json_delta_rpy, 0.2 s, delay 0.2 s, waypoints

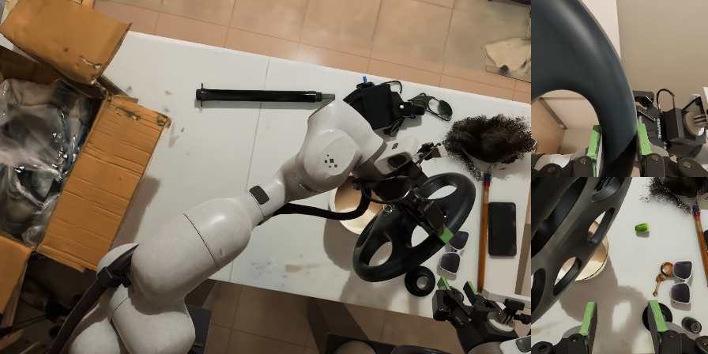R 355 -353 417, 51 1 -86, 2 -100 0, 50. L 456 -285 452, -57 -82 -10, -5 -9 99, 34. Camera 468 72 1194, 4 1 -100, 19 -98 0

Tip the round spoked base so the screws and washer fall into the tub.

{"right": {"position": {"x": 0.0, "y": 0.1, "z": -0.1}, "rotation": {"roll": 0.1, "pitch": 0.1, "yaw": 0.8}}, "left": {"position": {"x": 28.2, "y": 39.6, "z": 8.8}, "rotation": {"roll": -13.5, "pitch": 8.8, "yaw": -0.8}, "grip": 0.00}}
